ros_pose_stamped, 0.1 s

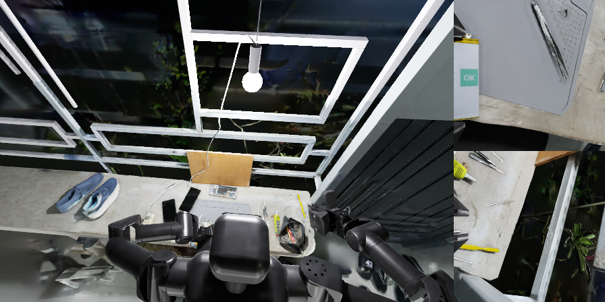R 369 -382 207, 66 24 -71, 34 -94 0, 17. L 241 78 4, 18 -50 -85, -96 -29 -3, 88. Camera -73 19 1199, 62 4 -79, 6 -100 0
right_pose: {position: {x: 0.3692, y: -0.3820, z: 0.2075}, orientation: {x: -0.911, y: -0.160, z: -0.374, w: 0.066}}
right_gripper: {position: 0.0167}
left_pose: {position: {x: 0.2414, y: 0.0784, z: 0.0042}, orientation: {x: 0.769, y: -0.576, z: 0.232, w: 0.153}}
left_gripper: {position: 0.0882}

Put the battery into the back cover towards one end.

right_pose: {position: {x: 0.3692, y: -0.3821, z: 0.2074}, orientation: {x: -0.911, y: -0.160, z: -0.374, w: 0.066}}
right_gripper: {position: 0.0171}
left_pose: {position: {x: 0.2433, y: 0.0799, z: 0.0330}, orientation: {x: 0.772, y: -0.573, z: 0.230, w: 0.152}}
left_gripper: {position: 0.0728}
